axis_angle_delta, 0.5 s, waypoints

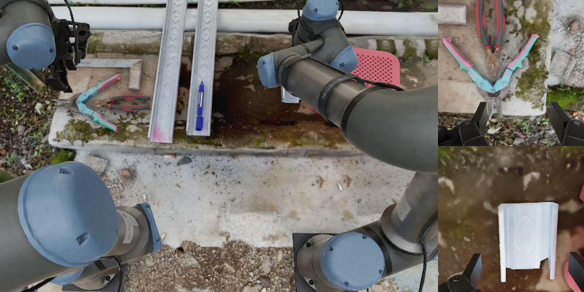R 551 -252 48, 1 2 -100, -3 -100 -2, 88. L 437 370 215, -7 6 -100, -100 -5 7, 66. Camera -34 -37 973, 36 2 -93, 2 -100 -1

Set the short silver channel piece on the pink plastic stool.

right position: 0.2 1.2 0.4; rotation: -1.00 0.06 0.02 0.6; gripper: 2.8
left position: 0.0 0.0 0.0; rotation: -0.22 -0.01 0.97 0.7; gripper: 6.6
